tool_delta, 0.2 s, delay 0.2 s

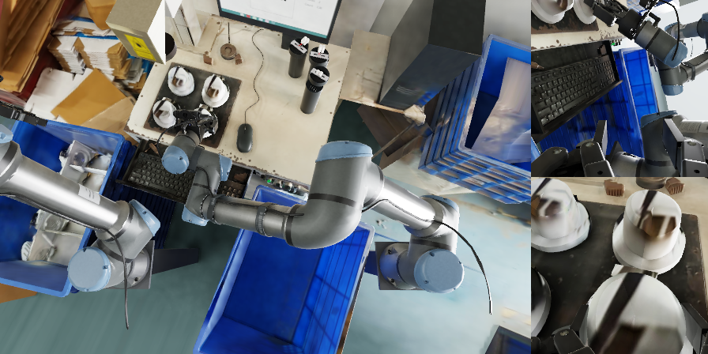R -238 921 462, 5 64 77, 100 -1 -6, 77. L -663 721 348, 88 39 -26, 30 -89 -34, 50. Camera 979, 0 97 24, 100 0 0

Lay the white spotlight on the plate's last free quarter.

R497500503500500500459 L500500500500500500501
